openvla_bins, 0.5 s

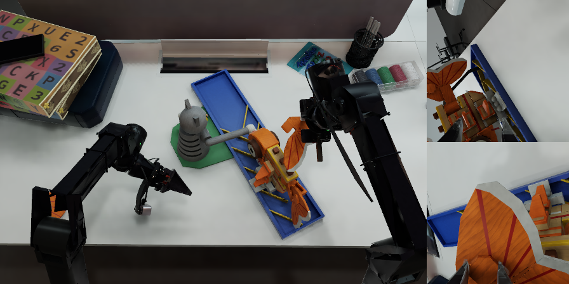R 207 -38 804, -7 10 99, 4 99 -9, 21. L -69 122 883, 82 50 29, -36 5 93, 28. Camera 938, -2 -47 -88

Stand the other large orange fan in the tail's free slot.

86 146 109 128 119 148 0 128 128 128 128 128 128 79
